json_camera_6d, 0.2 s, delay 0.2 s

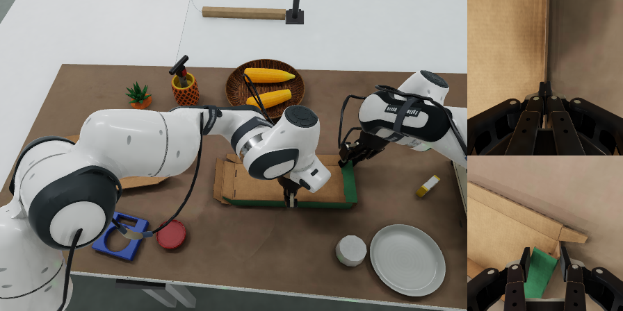R 339 22 1033, -32 57 76, 91 -4 41, 40. L 154 127 981, 4 60 80, -4 80 -60, 3. Camera 949, -6 -52 -85
{"right": {"position": [0.339, 0.022, 1.033], "rotation": [-0.260, -0.824, 0.504, 0.910, -0.035, 0.413], "gripper": 0.040}, "left": {"position": [0.154, 0.127, 0.981], "rotation": [0.998, 0.004, -0.058, -0.038, 0.798, -0.602], "gripper": 0.003}}

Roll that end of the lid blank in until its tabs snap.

{"right": {"position": [0.335, 0.042, 1.029], "rotation": [0.032, -0.850, 0.525, 0.973, 0.146, 0.177], "gripper": 0.026}, "left": {"position": [0.153, 0.133, 0.993], "rotation": [0.998, 0.000, -0.060, -0.037, 0.790, -0.612], "gripper": 0.000}}
